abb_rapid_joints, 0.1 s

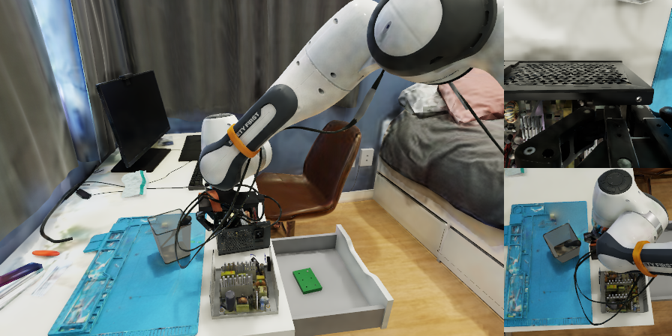R joints 9 44 15 -95 -12 140 42, 636 266 40, 1 5 -100, 23 97 5, 4. Camera -1 456 535, 83 -38 -40, -43 -90 -2
MoveAbsJ [9.0,43.9,14.6,-94.8,-12.4,139.5,42.3], vmax, fine, tool0;
g_MoveTo 4.0;

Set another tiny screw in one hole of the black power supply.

MoveAbsJ [8.9,43.8,14.6,-95.3,-12.3,139.8,42.3], vmax, fine, tool0;
g_MoveTo 0.4;
